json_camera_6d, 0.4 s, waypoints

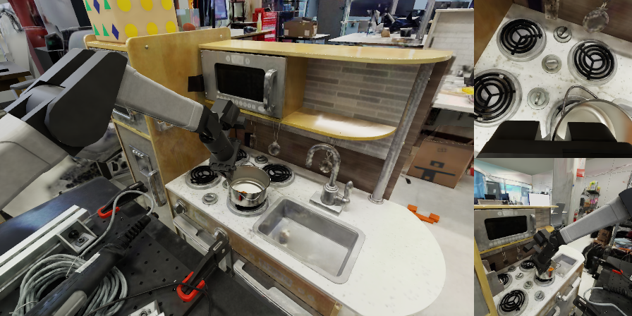R -22 60 692, 28 42 87, 93 13 -36, 5. Camera 575, -4 -84 -54
{"arm": {"position": [-0.022, 0.060, 0.692], "rotation": [0.259, -0.900, 0.349, 0.926, 0.128, -0.356], "gripper": 0.005}}

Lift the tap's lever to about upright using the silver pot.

{"arm": {"position": [-0.025, 0.065, 0.705], "rotation": [0.261, -0.904, 0.339, 0.920, 0.127, -0.370], "gripper": 0.000}}
